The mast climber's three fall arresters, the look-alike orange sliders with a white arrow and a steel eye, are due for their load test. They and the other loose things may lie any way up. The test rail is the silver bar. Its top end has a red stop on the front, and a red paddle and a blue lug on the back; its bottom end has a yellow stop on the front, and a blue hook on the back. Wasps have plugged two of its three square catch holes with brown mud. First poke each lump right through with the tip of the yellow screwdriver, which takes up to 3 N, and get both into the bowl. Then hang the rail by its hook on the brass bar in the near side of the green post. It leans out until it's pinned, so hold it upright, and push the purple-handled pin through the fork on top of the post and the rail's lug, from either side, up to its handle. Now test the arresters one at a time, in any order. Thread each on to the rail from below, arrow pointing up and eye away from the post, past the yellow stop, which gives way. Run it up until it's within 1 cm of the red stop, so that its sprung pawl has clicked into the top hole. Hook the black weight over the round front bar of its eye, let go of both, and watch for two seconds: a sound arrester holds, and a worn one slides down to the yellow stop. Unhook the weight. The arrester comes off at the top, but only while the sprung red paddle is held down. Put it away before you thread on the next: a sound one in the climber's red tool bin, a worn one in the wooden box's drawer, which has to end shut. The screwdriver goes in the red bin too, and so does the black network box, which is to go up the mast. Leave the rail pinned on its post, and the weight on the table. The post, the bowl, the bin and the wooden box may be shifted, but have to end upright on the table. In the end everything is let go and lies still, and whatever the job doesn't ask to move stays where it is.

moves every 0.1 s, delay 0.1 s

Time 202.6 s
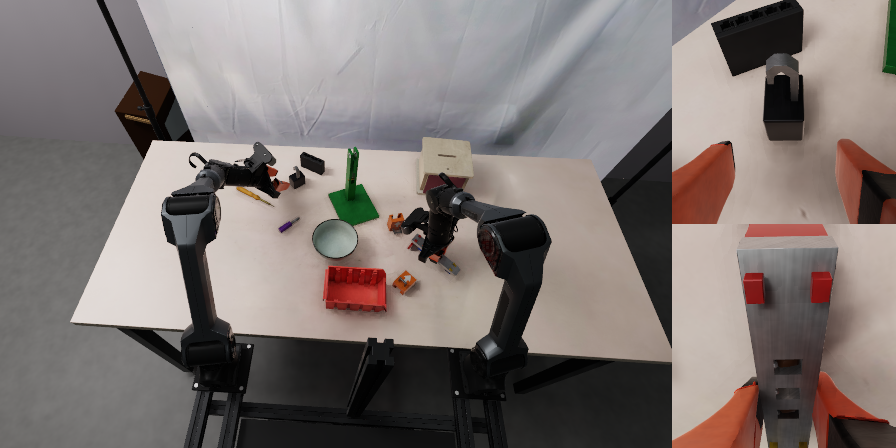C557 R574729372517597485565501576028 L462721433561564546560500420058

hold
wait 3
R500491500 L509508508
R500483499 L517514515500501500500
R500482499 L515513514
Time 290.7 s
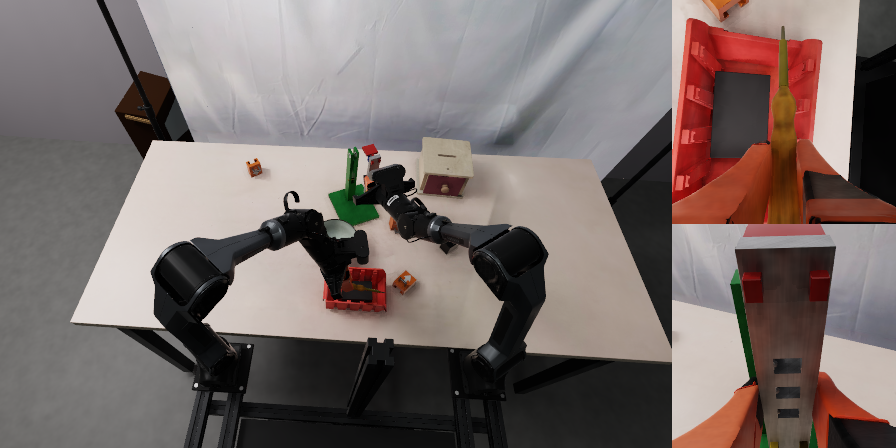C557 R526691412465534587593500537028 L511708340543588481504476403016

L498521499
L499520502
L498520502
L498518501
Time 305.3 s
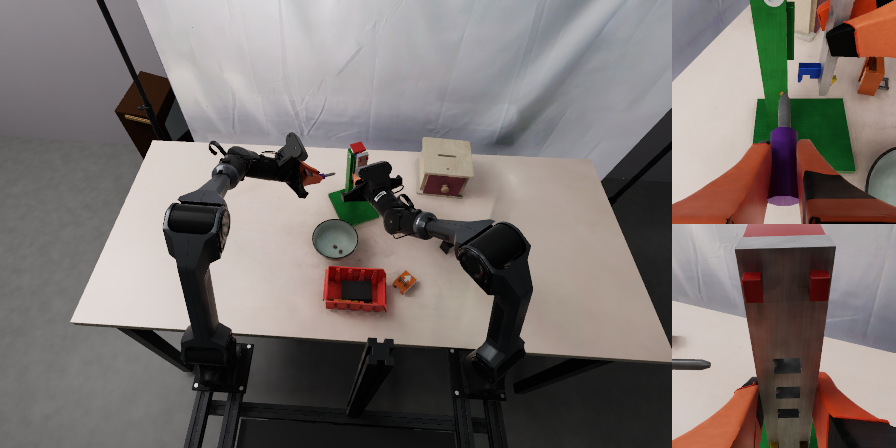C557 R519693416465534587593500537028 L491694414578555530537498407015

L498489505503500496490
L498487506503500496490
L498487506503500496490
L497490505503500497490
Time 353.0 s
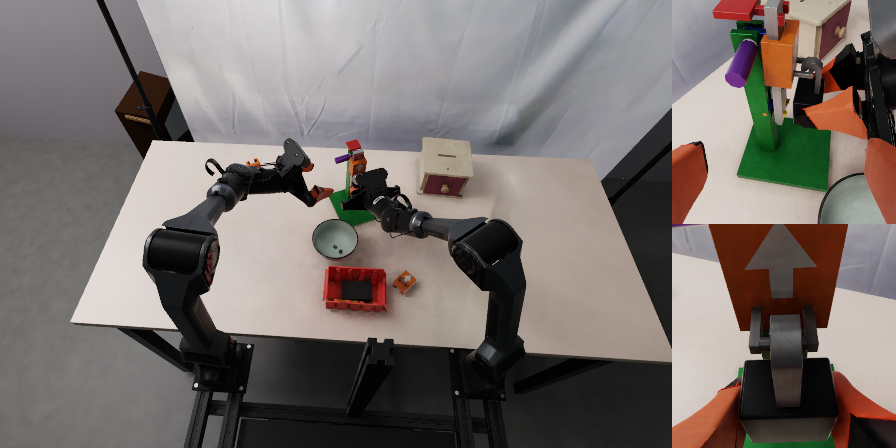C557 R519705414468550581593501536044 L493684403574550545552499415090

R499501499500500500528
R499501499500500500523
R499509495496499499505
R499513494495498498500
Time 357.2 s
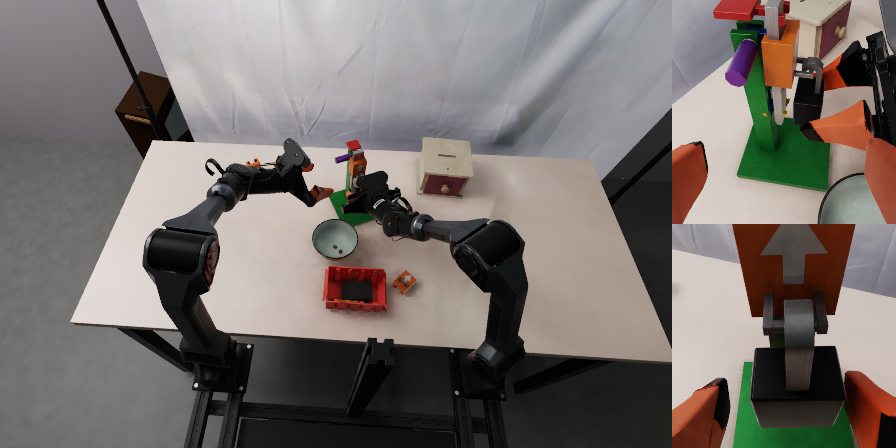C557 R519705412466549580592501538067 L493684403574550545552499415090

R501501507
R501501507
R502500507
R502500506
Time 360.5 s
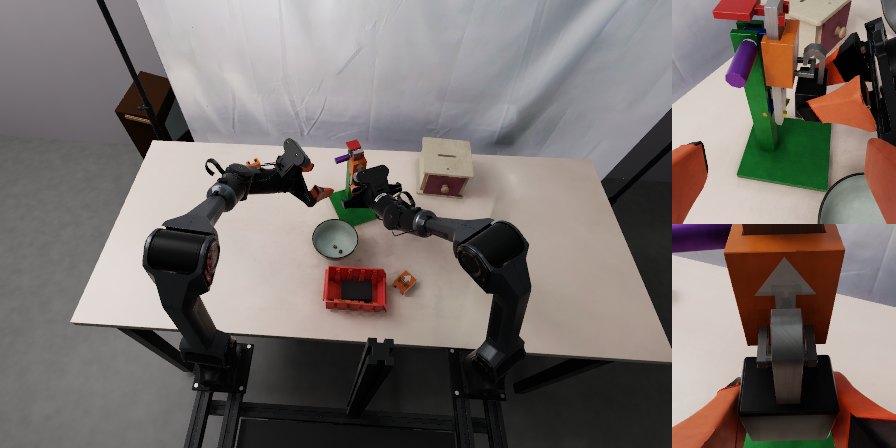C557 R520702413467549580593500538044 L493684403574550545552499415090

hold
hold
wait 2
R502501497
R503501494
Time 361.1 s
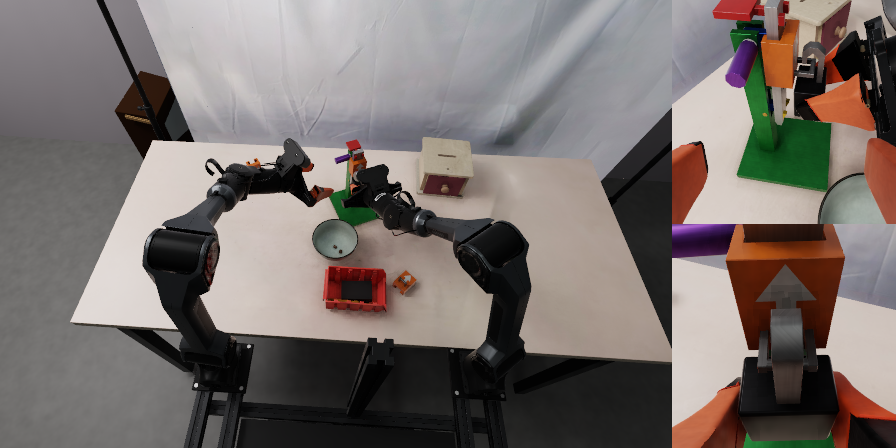C557 R519701414467549581592500538044 L493684403574550545552499415090

R504501490
R506502486
R508501481
R509500477499500499490
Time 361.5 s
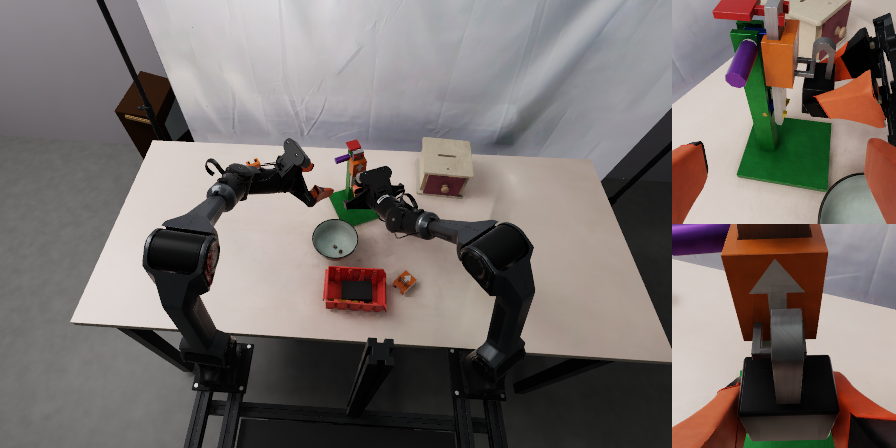C557 R521701411467548581593500537044 L493684403574550545552499415090

R516507483498504500490
R523515492498509501490
R529524502498513501490
R534529509497515500490
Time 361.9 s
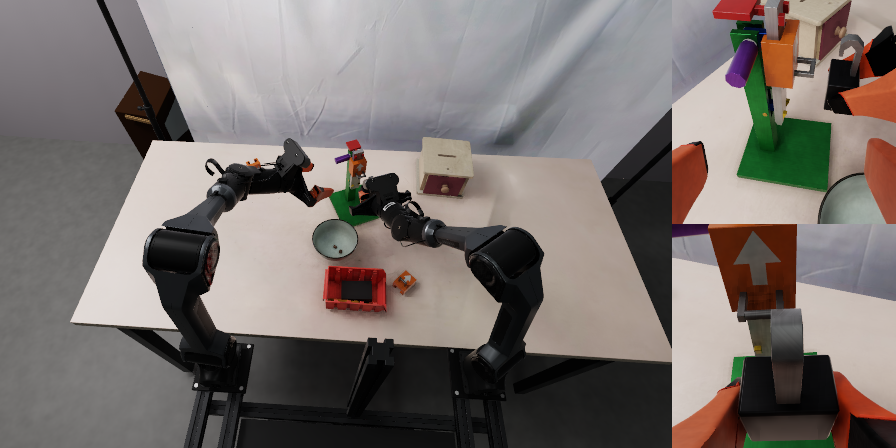C557 R526701407471548583594501533044 L493684403574550545552499415090

R535533512497515500490
R537536511496516500490
R538537508496516499490
R537536507497515499490
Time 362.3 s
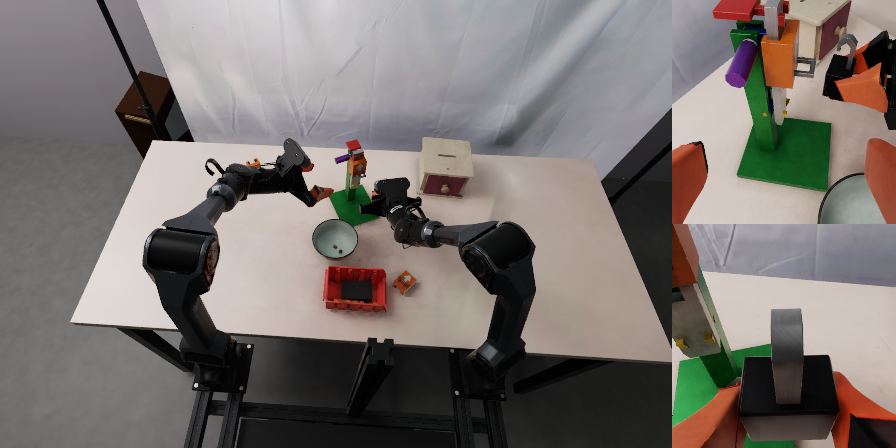C557 R537708411484548586599502517044 L493684403574550545552499415090

R538537505497515498490
R537536503497514498490
R530531500497512498490
R522531498497508499490
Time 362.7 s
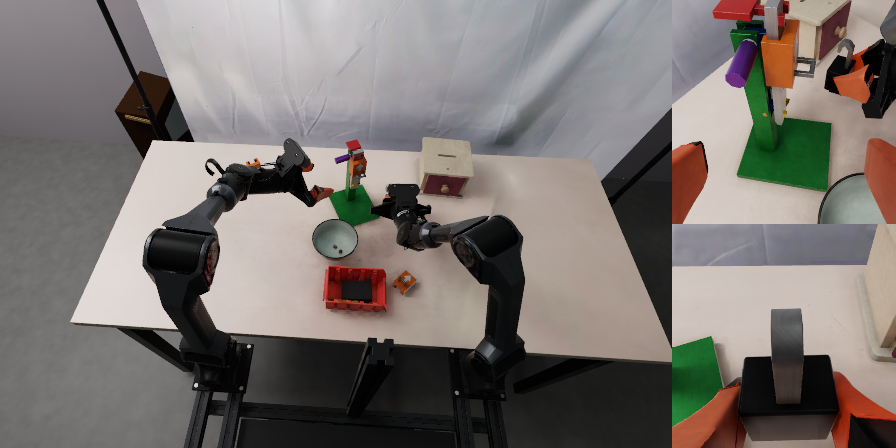C557 R548717414499549587600501501044 L493684403574550545552499415090

R514530496498505499490
R511530495498504499490
R507528495497502498490
R504525495497500498490
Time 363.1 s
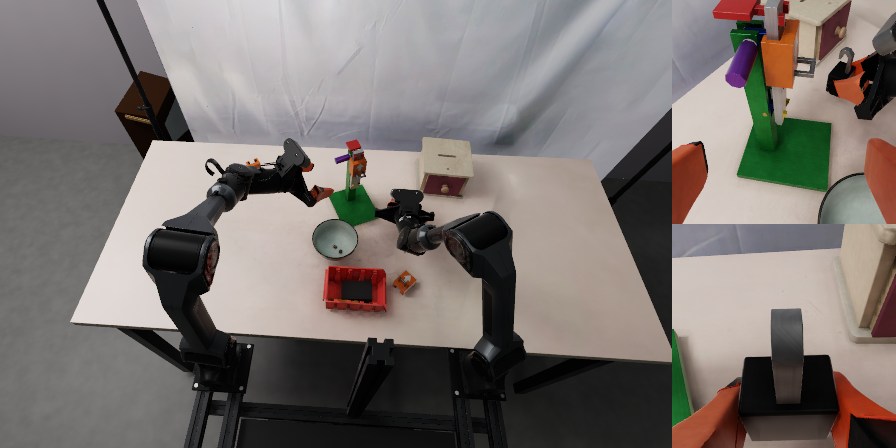C557 R552723414504549587600502494044 L493684403574550545552499415090

R503522495498500498490
R502519495
R503515495
R502515495
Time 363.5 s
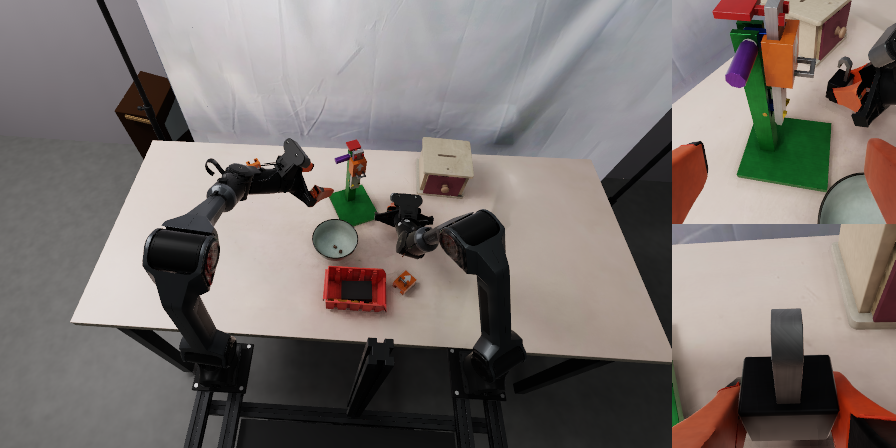C557 R553727414505549587600501494044 L493684403574550545552499415090

R501516495
R501516495498499498490
R501514495498499499490
R501512495
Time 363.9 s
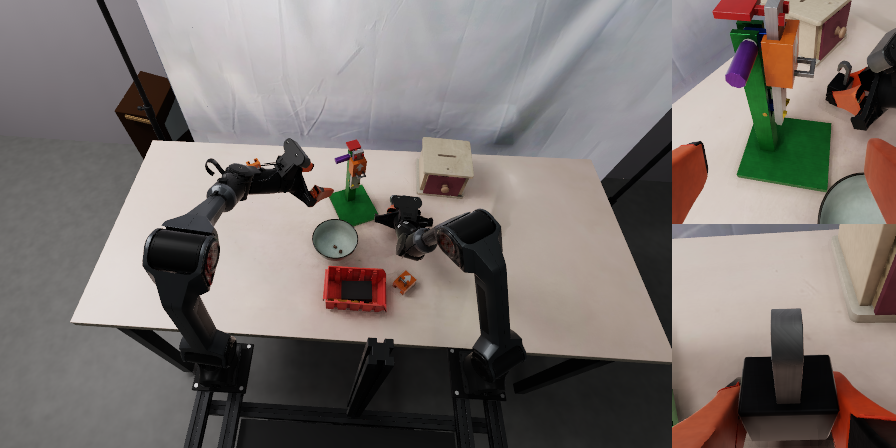C557 R553730414505549587600501494044 L493684403574550545552499415090

R502511495
R503511495498500498490
R503510495497500498490
R503510495497500498490
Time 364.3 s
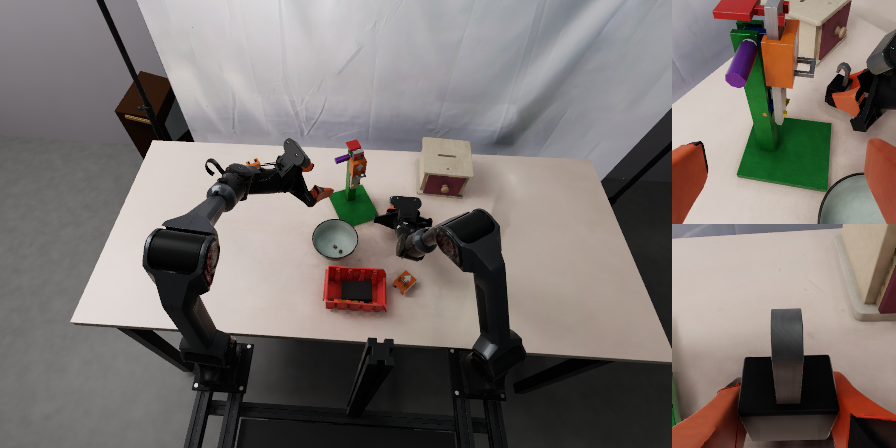C557 R552730414504549587600502494044 L493684403574550545552499415090

R503510495497500498490
R503510495497500498490
R503509495497500498520
R502507495498500499520
R502506496498500499516
R501509495497500499500
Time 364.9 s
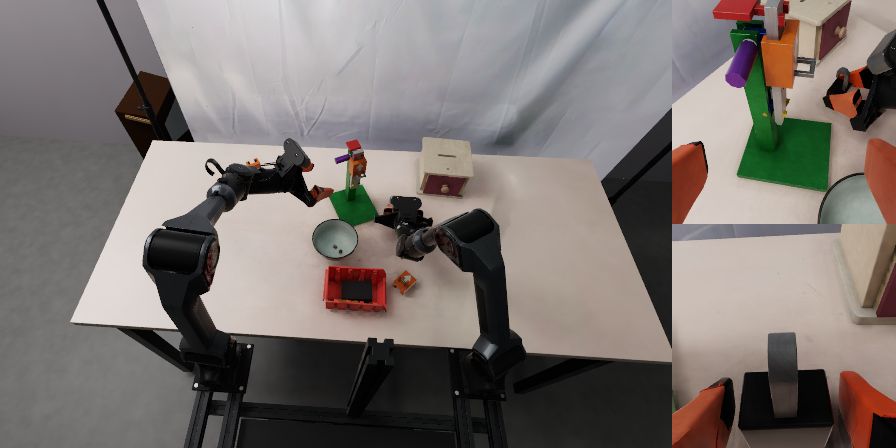C557 R553729415505547588600501494061 L493684403574550545552499415090

R501511494496500500500
R501510494496500500500
R500510494496500500500
R500509495497500500500
R500507497
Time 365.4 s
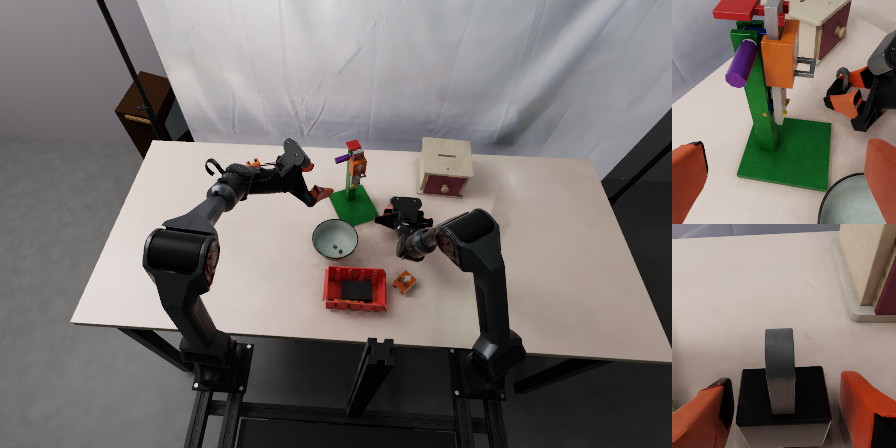C557 R553730414505548588600500494062 L493684403574550545552499415090

R500505498
R499503498
R499502499
hold
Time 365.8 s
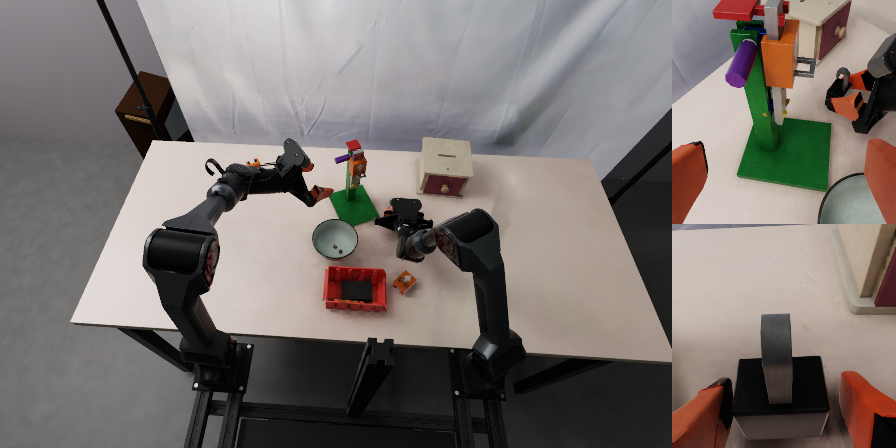C557 R553731413505549587600500494062 L493684403574550545552499415090

hold
hold
hold
hold
R499494491 L509490507501502499460
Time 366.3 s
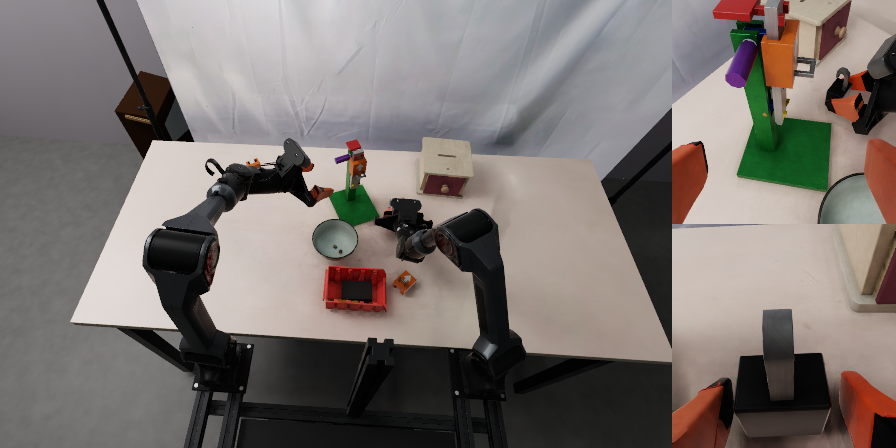C557 R553732413505549587600500494062 L493684403574550545552499415090

R499489481 L518481515502505497460
R500483475500500500500 L525474520503507496460
R499483484 L519485514501506497460
R497476485502499501500 L522485515500507498460
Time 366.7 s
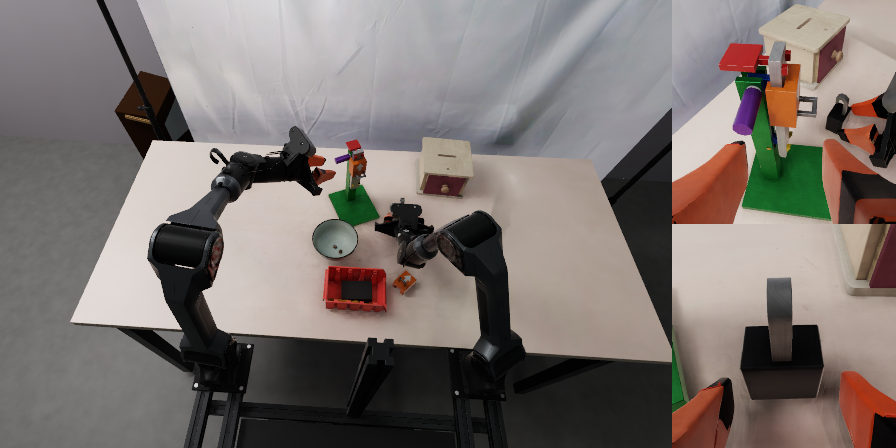C557 R552731407505552585600500495062 L499677407578545543548501412035

R495469482503499501500 L528480520501509498475
R489461487504496501500 L527481525501508498494
R483458495504494501500 L523487526500507499500
R483461501504493501500 L516495524499504500500
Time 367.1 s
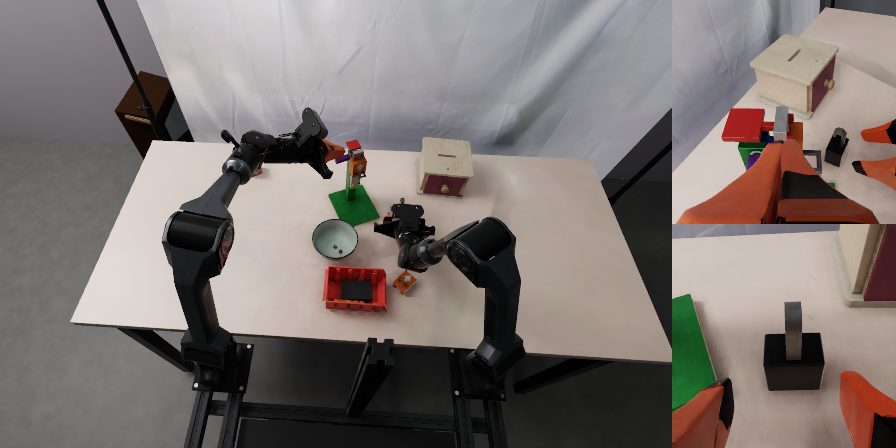C557 R550721402502549587600501497062 L507669414583541538541502409000

R480462505506492502500 L512501524498503501500
R476460508507491502500 L510503523
R472458509508489502500 L509504523
R468457509510487502500 L508507519499501501500
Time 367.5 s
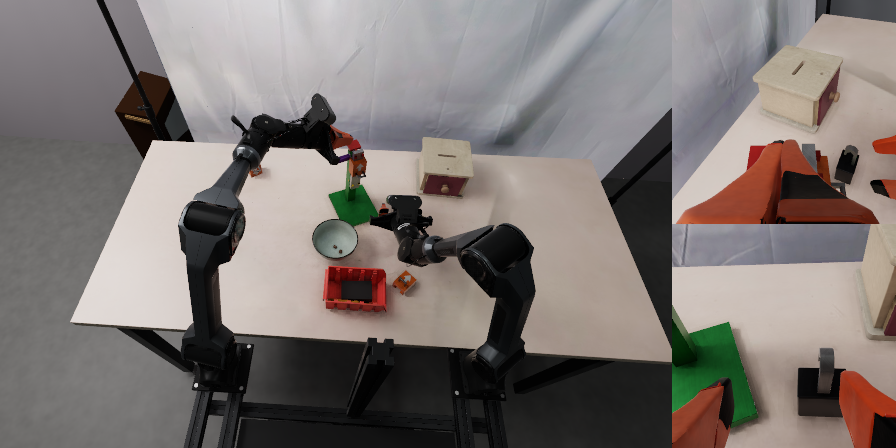C557 R544711403494546589600504505062 L512667422584541535538502407000

R466457508511486502500 L506510515
R466458507511485502500 L505512512
R476468505508490501500 L503510508
R478470503508491501500 L502509504
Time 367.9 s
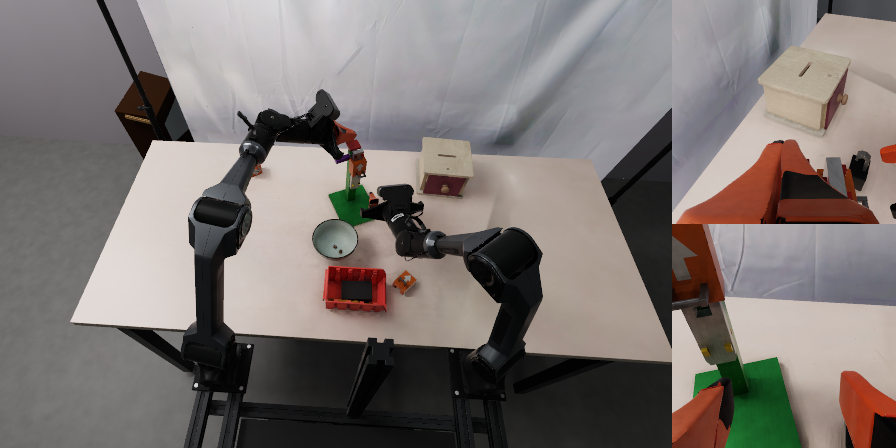C557 R534701406480537591598504520062 L514669427584541534537501407000

R480471502508492501500 L501508502
R480470502508492501500 L500508502
R482471501507492501500 L500508502
R485474501507493502500 L500509502
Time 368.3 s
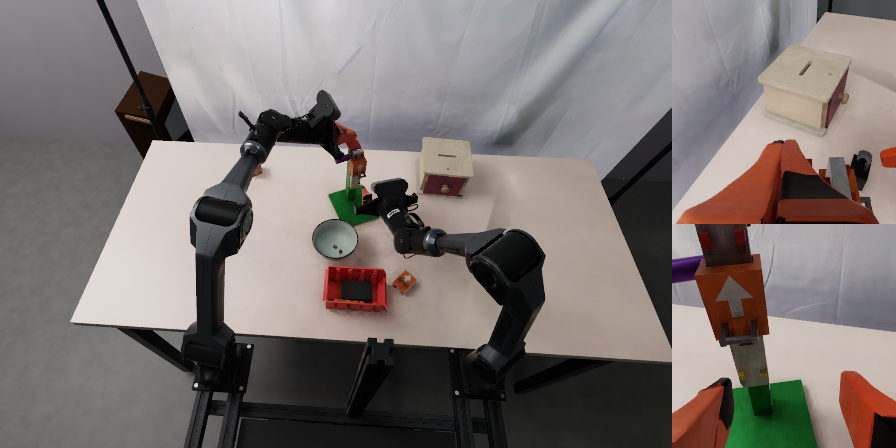C557 R529695407473532591596502528062 L514670427584541534537501407000

R488478501506495502500 L500509502
R491480501505496501500 L501509502
R492480502505497501500 L501508502
R492479501505497501500 L500508502
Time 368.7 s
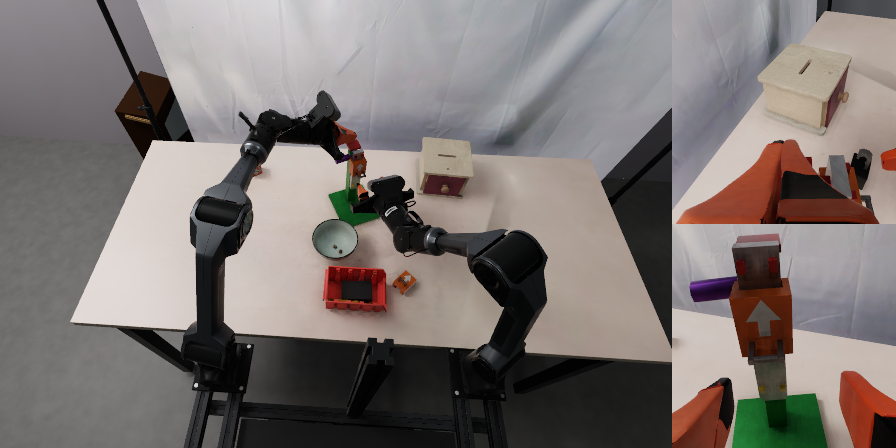C557 R525691407468529590594502533062 L514670427584542534537502407000

R491480501505497501500 L501507501
R491480500505496501500 L500507501
R492482500505497501500 L500506501
R495484501504498501500 L500504501
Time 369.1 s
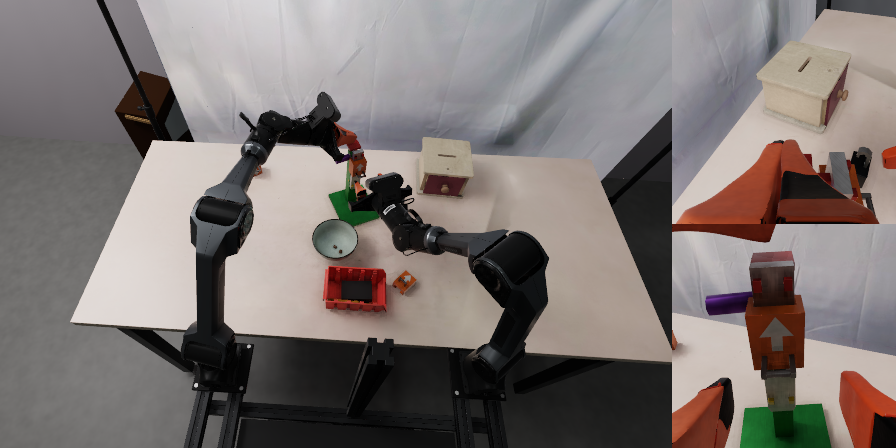C557 R523689407466527590594501535062 L514672427584542533536501407000

R496486501503498501500
R497487501503499501500
R498487501503499501500
R499487502503499501500
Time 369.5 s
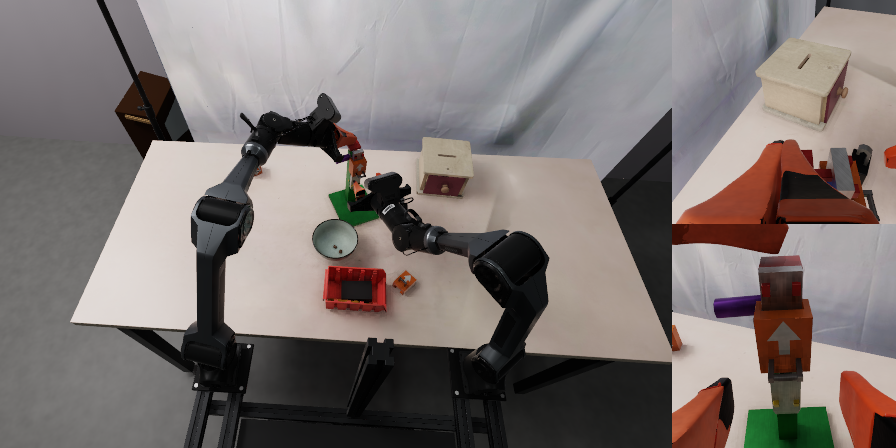C557 R523688407465526590593501536062 L514673427584543533536501407000

R499490502
R500494501
R501498501
R502499501
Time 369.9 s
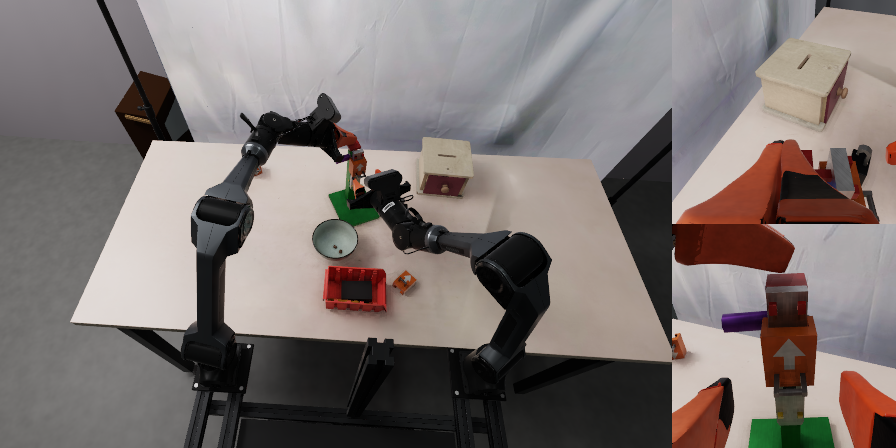C557 R522685407463524590593500538062 L514672427584543533536501407000

hold
hold
hold
hold
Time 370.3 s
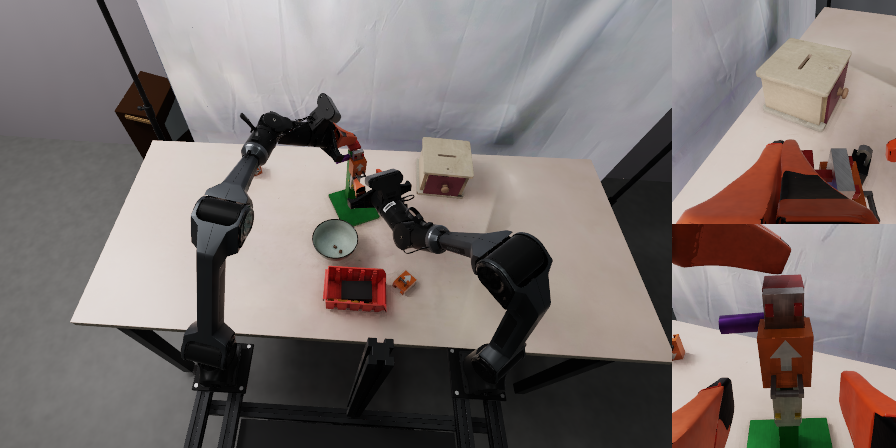C557 R522685407464524590593500537062 L514672427584543533536501407000

hold
R495503511
R491506522
R489509526
R489514525
R491514520
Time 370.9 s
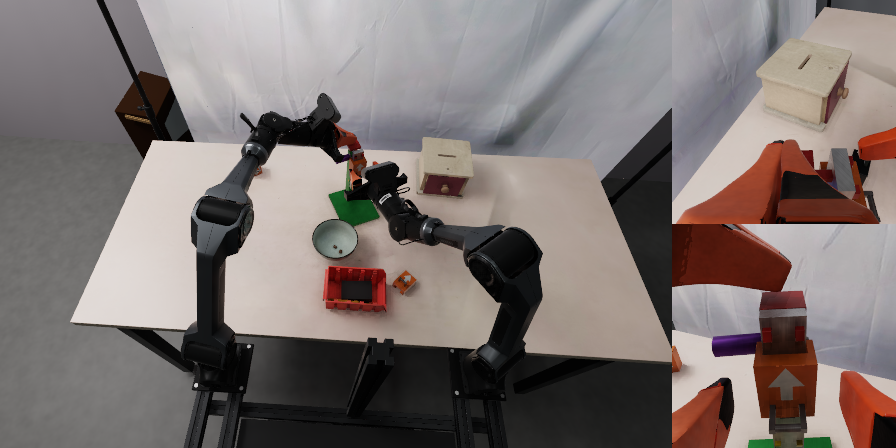C557 R520684414463522590593501537062 L514672427584542533537501407000

R492512516
R495511512499500499500 L500502500
R496510510 L500505501
R497510507 L499506502
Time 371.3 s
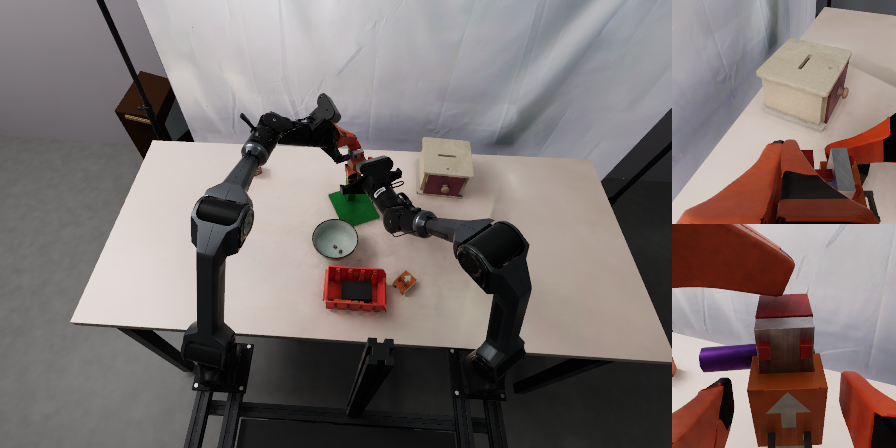C557 R517686419463522590593501537062 L514673427584542533537501407000

R498509505 L498507503
R499508503 L498508504
R499508502 L497508504
R499508501 L497508504
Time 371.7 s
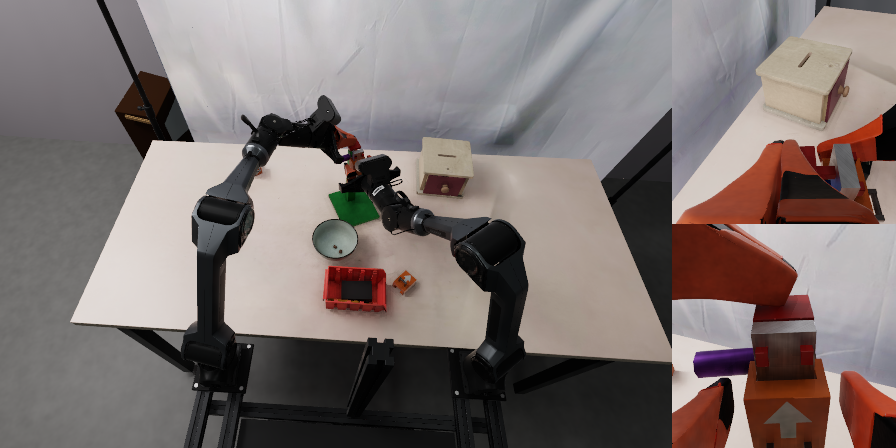C557 R517687420463522590593501537062 L514674427584542533536501407000

R499508500 L497508504
R500508500 L498508503
R500507500 L498508503
R500504500500500499460 L497507502
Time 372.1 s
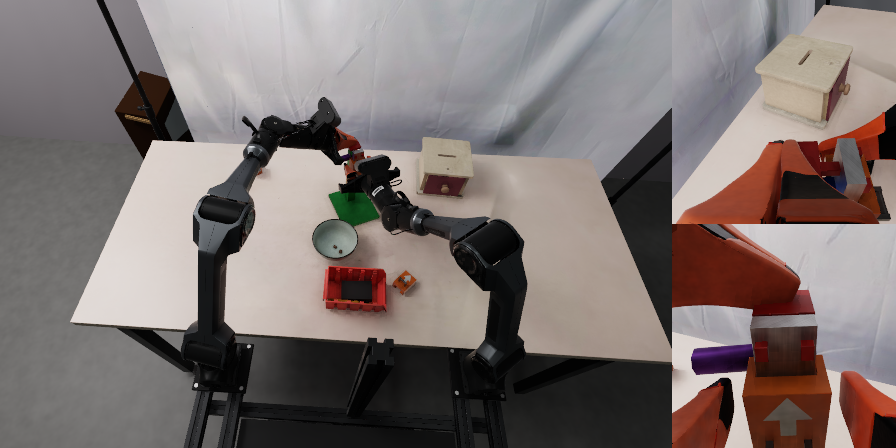C557 R517688421464523590593501537062 L514676428585542533536501407000

R500502500500500499460 L497508502
R500501500500500500460 L497508502
R500500500500500500462 L497508502
R500500500500500500462 L497508502
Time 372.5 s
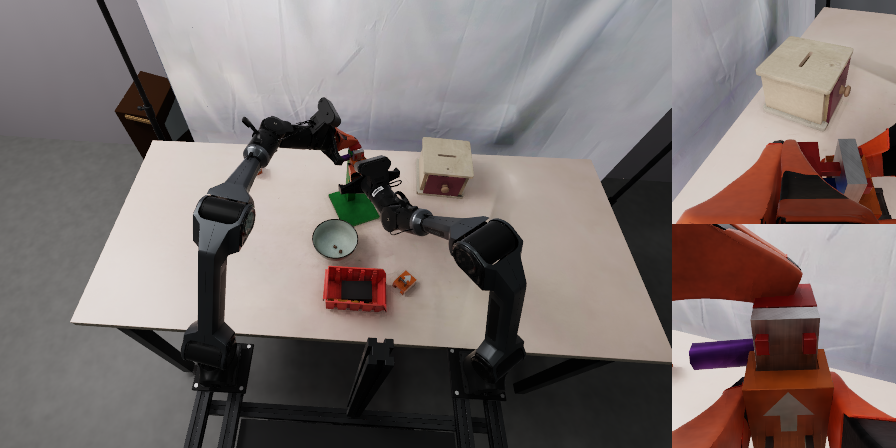C557 R517688421464523590593500537039 L515676428585541533536502407000

R500500500500500500462 L497508502
L497508502
L497507501
L497506501
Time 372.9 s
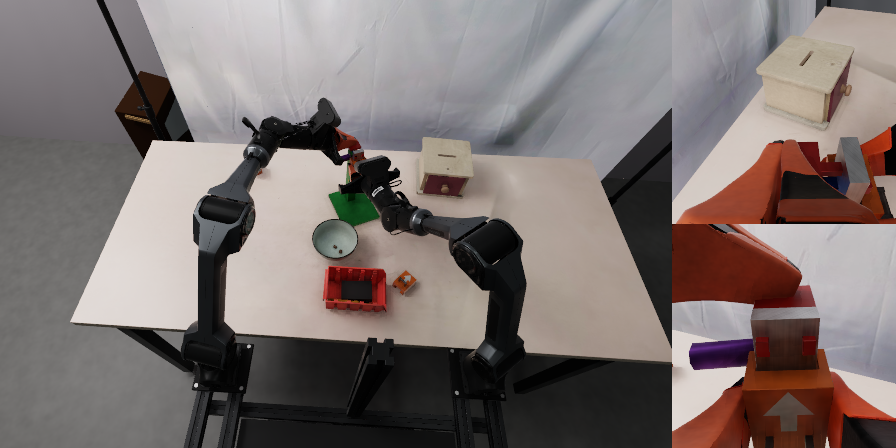C557 R517688421464523590593500537039 L514676428585541533536501407000

L498504500
L499503500
L499502500
L499502500
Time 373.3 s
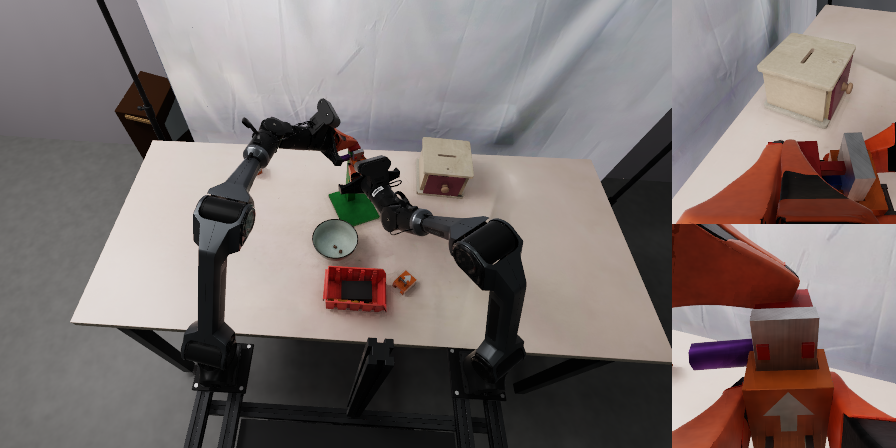C557 R517688421464523590593500537039 L514677429585542533536501407000

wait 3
L500501500
L500503500
R500497500501500500490 L500502500
R500494500 L500502500
R500491500502500500490
